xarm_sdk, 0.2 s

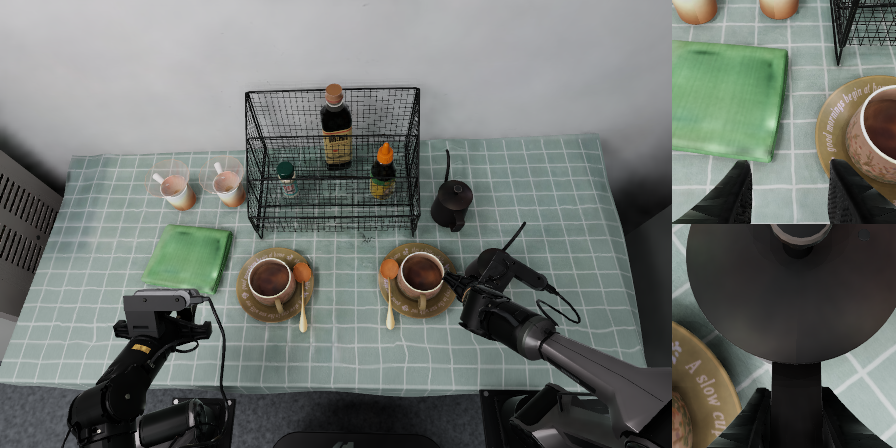R 224 -247 78, 37 -24 -90, -60 -80 -4, 17. L 186 286 202, 74 -4 -67, -5 -100 0, 30. Camera 0 -2 873, 43 3 -90, -2 -100 -5
right.set_servo_cartesian([223.6, -246.8, 77.6, -177.7, -26.2, -38.1])
right.set_gripper_position(149)
left.set_servo_cartesian([186.1, 286.0, 202.1, 179.9, -47.9, -2.7])
left.set_gripper_position(255)

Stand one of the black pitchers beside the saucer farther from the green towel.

right.set_servo_cartesian([220.9, -249.8, 66.1, -179.8, -26.3, -37.2])
right.set_gripper_position(0)
left.set_servo_cartesian([186.3, 286.1, 202.2, 180.0, -48.0, -2.7])
